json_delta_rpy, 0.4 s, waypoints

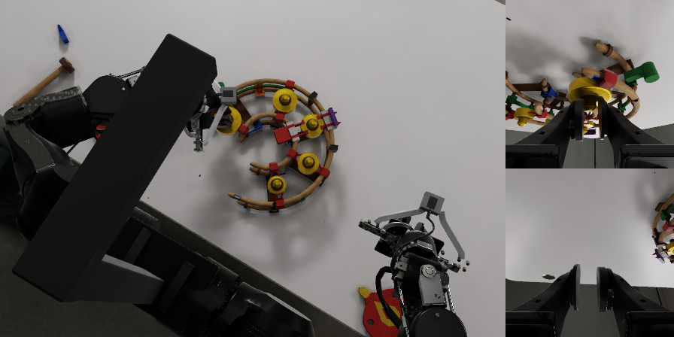R 276 -271 200, 57 5 -82, -11 99 -1, 19. L 297 117 86, 31 -50 -81, 84 55 -1, 16. Camera 38 -107 1193, 18 11 -98, 53 -85 0

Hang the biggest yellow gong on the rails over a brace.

{"right": {"position": {"x": 0.0, "y": -0.1, "z": 0.0}, "grip": 0.22}, "left": {"position": {"x": 1.0, "y": -0.6, "z": 0.4}, "rotation": {"roll": -0.1, "pitch": -0.1, "yaw": 0.1}, "grip": 0.37}}
